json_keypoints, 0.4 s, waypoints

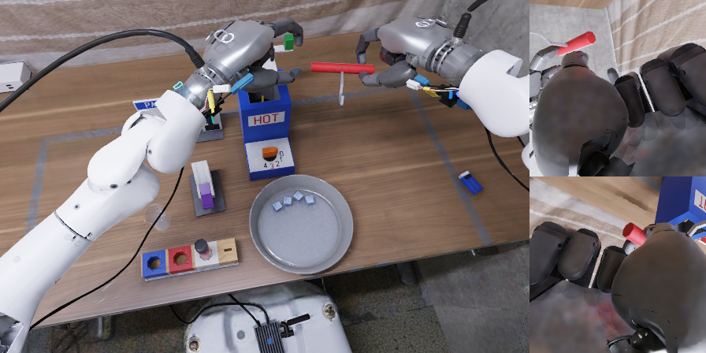R 592 -261 289, 33 41 -85, -94 25 -23, 16, tips -10 -156 231, -6 -174 230, 4 -143 136, 26 -145 127, 36 -153 115. L 607 -136 330, 24 -71 -66, 83 -20 52, 36, tips -50 148 225, -49 191 226, -16 144 127, 5 147 123, 21 152 116. Camera 171 6 763, 45 -9 -89, -20 -98 0
{"right": {"points": [553.4, -310.7, 391.3, 609.1, -265.4, 293.5, 575.8, -256.4, 285.2], "thumb": [-9.6, -155.9, 231.2], "index": [-5.8, -174.2, 230.2], "middle": [3.6, -143.2, 136.0], "ring": [25.5, -145.2, 127.4], "little": [35.8, -152.8, 114.5]}, "left": {"points": [577.3, -50.4, 408.8, 629.7, -141.4, 344.4, 583.4, -130.4, 315.3], "thumb": [-49.7, 147.7, 224.7], "index": [-48.6, 190.9, 225.7], "middle": [-16.3, 143.7, 126.7], "ring": [5.3, 146.8, 123.0], "little": [21.4, 152.0, 115.8]}}

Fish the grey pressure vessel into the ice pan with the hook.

{"right": {"points": [556.2, -293.1, 400.7, 604.2, -243.7, 301.9, 585.3, -239.0, 297.1], "thumb": [-9.7, -155.3, 231.5], "index": [-5.9, -174.6, 230.4]}, "left": {"points": [573.2, -58.2, 404.3, 626.9, -150.4, 342.1, 578.7, -139.0, 311.1]}}
